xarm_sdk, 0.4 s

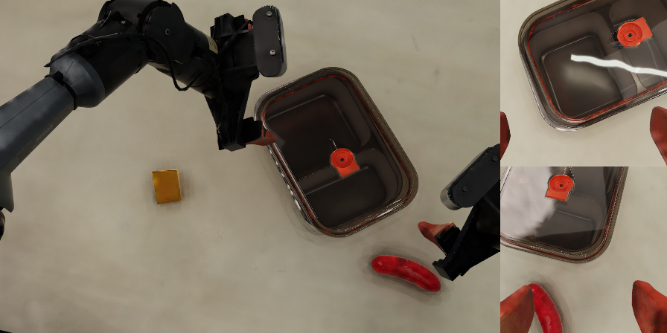R 303 -227 154, 31 44 -84, 83 -56 0, 72. L 392 21 156, 15 -51 -85, -96 -28 0, 99. Camera 70 -37 887, 30 7 -95, 22 -98 0
right.set_servo_cartesian([303.5, -226.9, 154.0, 179.7, -32.6, 56.0])
right.set_gripper_position(616)
left.set_servo_cartesian([391.6, 21.2, 155.6, -179.9, -32.0, -73.7])
left.set_gripper_position(850)

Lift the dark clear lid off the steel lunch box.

right.set_servo_cartesian([309.8, -223.1, 152.4, 181.2, -33.6, 57.9])
right.set_gripper_position(614)
left.set_servo_cartesian([392.1, 6.3, 150.8, -181.2, -32.8, -76.1])
